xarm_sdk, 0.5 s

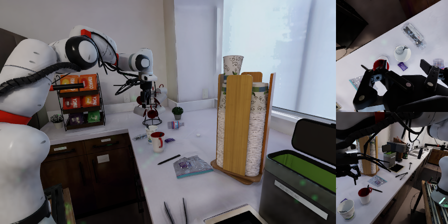R 608 381 268, -6 7 -100, 71 70 0, 88. Camera 130 -562 511, 55 79 -27, 81 -58 -5
arm.set_servo_cartesian([608.3, 380.7, 268.1, 179.8, -5.5, 134.7])
arm.set_gripper_position(850)

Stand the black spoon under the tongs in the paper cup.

arm.set_servo_cartesian([601.4, 363.6, 264.0, 180.5, -4.4, 135.0])
arm.set_gripper_position(847)
